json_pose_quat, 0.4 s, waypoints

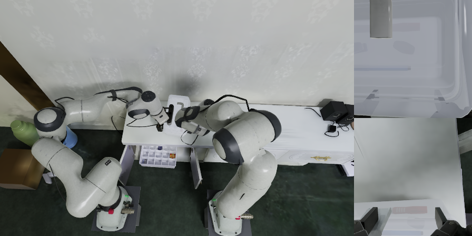R 457 -100 423, 20 21 -96, -96 23 -15, 88. L 468 67 399, 10 -19 -98, -99 9 -11, 88. Camera -177 -12 1565, 51 0 -86, 4 -100 3
{"right": {"position": [0.457, -0.100, 0.423], "rotation": [0.145, -0.619, 0.771, 0.021], "gripper": 0.088}, "left": {"position": [0.468, 0.067, 0.399], "rotation": [0.027, 0.668, -0.737, 0.102], "gripper": 0.088}}

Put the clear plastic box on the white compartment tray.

{"right": {"position": [0.411, -0.060, 0.445], "rotation": [0.142, -0.641, 0.753, 0.041]}, "left": {"position": [0.412, 0.032, 0.426], "rotation": [0.060, 0.668, -0.732, 0.122]}}
